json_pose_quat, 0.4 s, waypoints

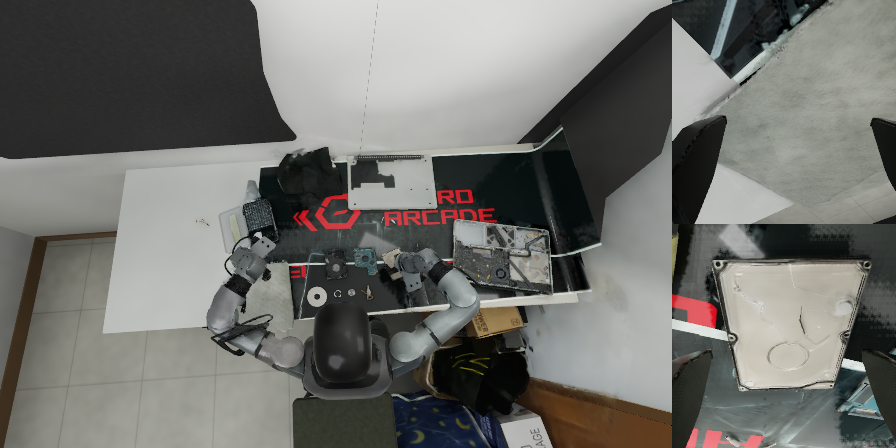R 270 -188 22, 18 7 -98, -31 95 1, 81. L 254 266 83, 0 0 -100, -62 -78 1, 81. Camera 67 17 1096, 31 0 -95, -4 -100 -1
{"right": {"position": [0.270, -0.188, 0.022], "rotation": [0.096, -0.154, 0.983, 0.018], "gripper": 0.081}, "left": {"position": [0.254, 0.266, 0.083], "rotation": [0.003, 0.945, -0.328, -0.001], "gripper": 0.081}}

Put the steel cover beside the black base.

{"right": {"position": [0.269, -0.187, 0.009], "rotation": [0.098, -0.155, 0.983, 0.016], "gripper": 0.082}, "left": {"rotation": [0.003, 0.945, -0.328, -0.002], "gripper": 0.082}}
